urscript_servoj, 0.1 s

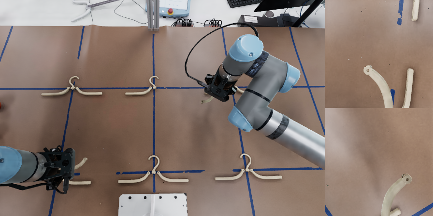R joints 45 -63 98 -90 116 -92, 522 -279 108, 5 -3 -100, 55 84 0, 11. L joints -16 -86 -130 -99 -101 5, 223 316 107, 0 0 -100, -100 -9 0, 11. Camera 190 -22 798, 36 -3 -93, -3 -100 2
servoj([0.7827, -1.0999, 1.7157, -1.5622, 2.0333, -1.6013]) # right
rq_move(223) # right
servoj([-0.2823, -1.4990, -2.2749, -1.7227, -1.7633, 0.0906]) # left
rq_move(222) # left

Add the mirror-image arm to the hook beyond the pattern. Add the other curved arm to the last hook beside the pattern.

servoj([0.7658, -1.0464, 1.6642, -1.5667, 2.0281, -1.4769]) # right
rq_move(255) # right
servoj([-0.2694, -1.4328, -2.2678, -1.7978, -1.7541, 0.0896]) # left
rq_move(254) # left
